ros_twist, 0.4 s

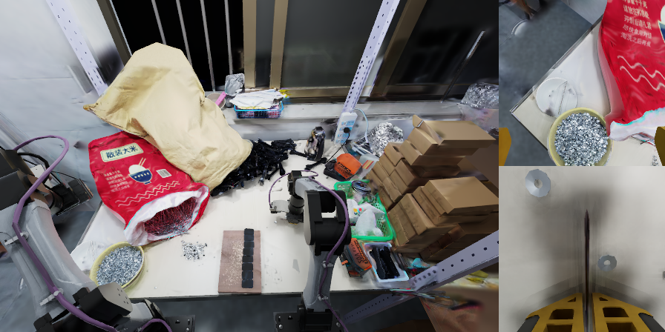R 367 -241 12, 0 0 -100, 97 -22 0, 2. L 236 443 354, 46 41 -79, 67 -74 0, 93. Camera -91 -50 827, 69 -1 -72, -3 -100 -1

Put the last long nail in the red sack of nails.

right_twist: {linear: {x: -0.003, y: 0.033, z: 0.162}, angular: {x: 0.08, y: -0.10, z: -0.42}}
right_gripper: {position: 0.000}
left_twist: {linear: {x: 0.000, y: 0.000, z: 0.000}, angular: {x: 0.00, y: 0.00, z: 0.00}}
left_gripper: {position: 0.093}
